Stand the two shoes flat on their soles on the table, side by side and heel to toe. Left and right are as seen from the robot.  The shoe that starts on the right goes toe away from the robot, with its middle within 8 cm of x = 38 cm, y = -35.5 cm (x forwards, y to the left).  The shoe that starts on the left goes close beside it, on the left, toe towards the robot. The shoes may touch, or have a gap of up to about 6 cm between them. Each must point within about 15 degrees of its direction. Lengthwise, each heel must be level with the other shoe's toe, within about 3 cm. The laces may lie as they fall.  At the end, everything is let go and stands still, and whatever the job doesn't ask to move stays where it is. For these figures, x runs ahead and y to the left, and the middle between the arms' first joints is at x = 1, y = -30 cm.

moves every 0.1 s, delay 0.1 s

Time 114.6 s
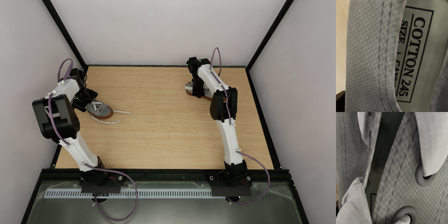C559 R550701406526596514486518403071 L388697378482597517542492590075

R497499497
R498507498
R500510499
R500508500
R501508501
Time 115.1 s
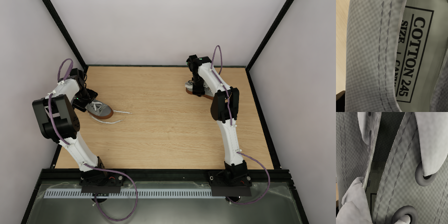C559 R549698405525596515487519403071 L388697378482597517542492590075

R501507501
R501507501
R500507501
R500507501
R501506501
R498507498498496500490 L508500501500503500490
R494506495498492501490 L515500501499505500490
R489504490496485502490 L530501502499510500490
R482498486497479503490 L542501502498514499490
R481485493501482505490 L537501500498512499490
R475476493503479507490 L538499499499514499490
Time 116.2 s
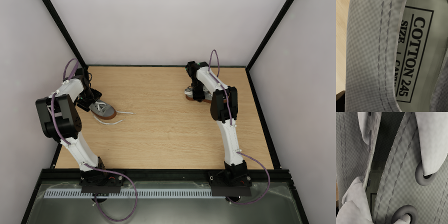C559 R549707400527596507499508400071 L395698379483597516548494587075

R473469495505477509490 L539497499499514499490
R478471496505481508490 L531497497499512499490
R477474493503479508490 L538495500500514499490
R475477493503477509490 L542495499500515499490
R479480494503481508490 L534495498500512498490
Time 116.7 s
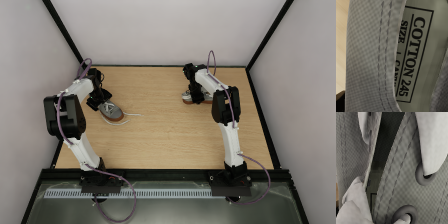C559 R544705396522597510522505403071 L407699380485597517560495580075

R476479491503479508490 L538495498500514498490
R474476492504477509490 L541495498500515498490
R477476494504481508490 L533495497500512498490
R475476493504479509490 L538495497500514498490
R474477492504477509490 L541496497500515498490
